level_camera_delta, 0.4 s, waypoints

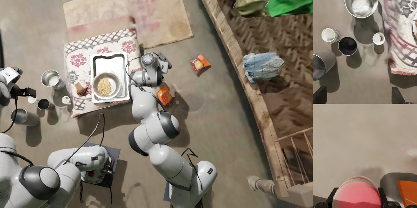R 14 1362 496, 16 98 13, 59 1 -81, 54. L -655 1050 256, 0 100 -1, 99 0 10, 88. Camera 1461, 0 98 21, 100 0 0

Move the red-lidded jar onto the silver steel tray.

R502493495498501499460 L500500500500500500501
